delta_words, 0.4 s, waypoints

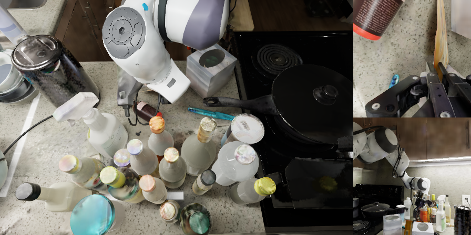R -18 504 355, 17 92 36, -5 -35 93, 9. Camera 592, 0 90 45, 100 0 0

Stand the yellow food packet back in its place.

R right 5 up 18 away 9 tipnear 16 cw 6 tipright 5 close 9
